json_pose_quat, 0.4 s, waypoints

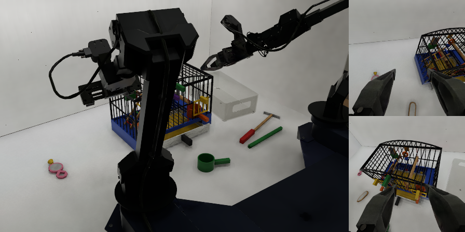R 322 -119 244, 74 39 -54, 36 -92 -17, 60. L 338 225 235, 82 -17 -55, -15 -98 8, 69. Camera -485 553 668, 72 -48 -50, -56 -83 0
{"right": {"position": [0.322, -0.119, 0.244], "rotation": [0.161, -0.870, -0.122, -0.450], "gripper": 0.060}, "left": {"position": [0.338, 0.225, 0.235], "rotation": [0.073, 0.879, -0.047, 0.469], "gripper": 0.069}}

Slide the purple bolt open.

{"right": {"position": [0.308, -0.065, 0.231], "rotation": [0.131, -0.848, -0.091, -0.506], "gripper": 0.039}, "left": {"position": [0.322, 0.219, 0.198], "rotation": [0.061, 0.931, -0.083, 0.351], "gripper": 0.057}}
